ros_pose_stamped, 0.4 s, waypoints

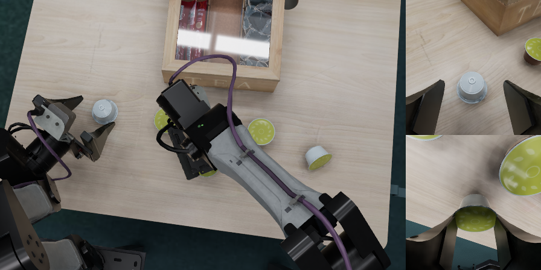R 223 31 41, 6 10 -99, 50 -86 -5, 47. L 291 264 58, 85 -49 -19, -50 -87 2, 80. Camera 98 21 950, 20 3 -98, 14 -99 0
right_pose: {position: {x: 0.2226, y: 0.0315, z: 0.0412}, orientation: {x: -0.964, y: -0.260, z: -0.044, w: 0.038}}
right_gripper: {position: 0.0473}
left_pose: {position: {x: 0.2915, y: 0.2645, z: 0.0583}, orientation: {x: 0.746, y: -0.192, z: 0.614, w: 0.173}}
left_gripper: {position: 0.0801}

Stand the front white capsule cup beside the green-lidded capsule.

right_pose: {position: {x: 0.2245, y: 0.0226, z: 0.0383}, orientation: {x: -0.965, y: -0.258, z: -0.041, w: 0.014}}
right_gripper: {position: 0.0105}
left_pose: {position: {x: 0.2926, y: 0.2653, z: 0.0591}, orientation: {x: 0.743, y: -0.195, z: 0.617, w: 0.171}}
left_gripper: {position: 0.0798}
